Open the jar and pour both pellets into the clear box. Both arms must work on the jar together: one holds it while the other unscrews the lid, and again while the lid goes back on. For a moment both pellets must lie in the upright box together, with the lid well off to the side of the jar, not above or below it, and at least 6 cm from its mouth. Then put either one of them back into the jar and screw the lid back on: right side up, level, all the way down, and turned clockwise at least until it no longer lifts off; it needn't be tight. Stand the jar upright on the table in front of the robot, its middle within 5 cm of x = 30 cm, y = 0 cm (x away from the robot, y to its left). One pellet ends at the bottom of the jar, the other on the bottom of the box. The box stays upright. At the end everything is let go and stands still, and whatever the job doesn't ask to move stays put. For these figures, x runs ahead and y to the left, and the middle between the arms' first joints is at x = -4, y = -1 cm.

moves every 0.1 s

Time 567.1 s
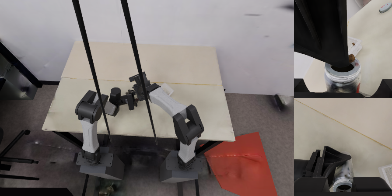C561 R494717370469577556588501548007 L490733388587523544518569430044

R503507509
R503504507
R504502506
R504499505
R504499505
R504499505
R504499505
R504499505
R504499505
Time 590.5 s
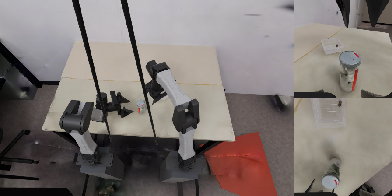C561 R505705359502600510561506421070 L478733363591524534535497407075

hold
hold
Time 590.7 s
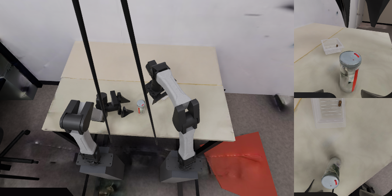C561 R505705359502600510561506421070 L478733363591524534535497407075

done
